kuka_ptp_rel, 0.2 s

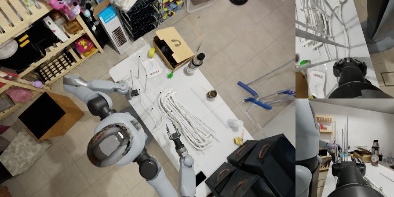R joints -152 2 63 114 60 44 -40, 262 -149 267, 28 96 -3, 96 -28 -4, 43. L joints 106 -34 -20 -130 41 19 52, 230 210 16, 27 -26 -93, -91 26 -33, 14. Camera 166 -11 1401, 8 10 -99, 77 -64 0

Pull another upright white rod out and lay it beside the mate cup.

R: PTP_REL {A1 -0.03, A2 -0.19, A3 0.05, A4 0.26, A5 -0.15, A6 -0.15, A7 0.26}
R: GRIP(42.6)
L: PTP_REL {A1 0.11, A2 0.07, A3 -0.12, A4 -0.09, A5 -0.06, A6 0.02, A7 0.00}
L: GRIP(0.0)
